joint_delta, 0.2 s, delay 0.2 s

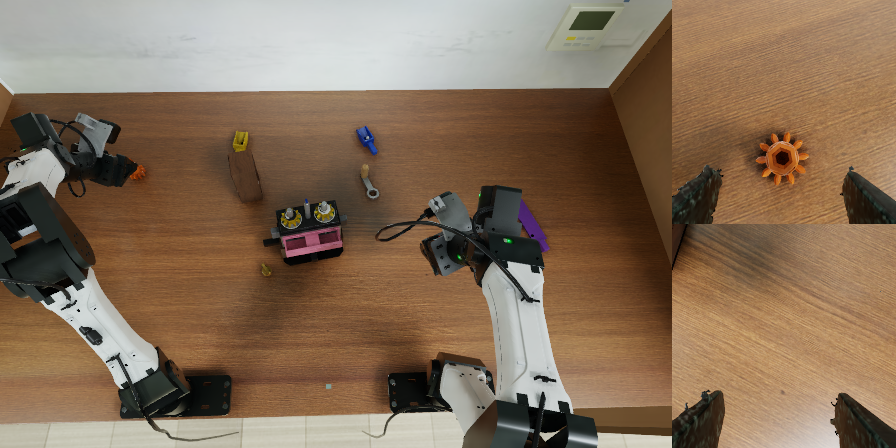R joints -12 63 45 -47 -18 -33, 257 -247 144, 45 21 -87, 43 -90 0, 56. L joints 29 126 95 -31 30 43, 493 431 76, 59 -23 -77, -36 -93 1, 63. Camera -46 -36 878, 43 -2 -90, -2 -100 2

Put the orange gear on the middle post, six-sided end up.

R500500500500500500501 L491525494536495491501
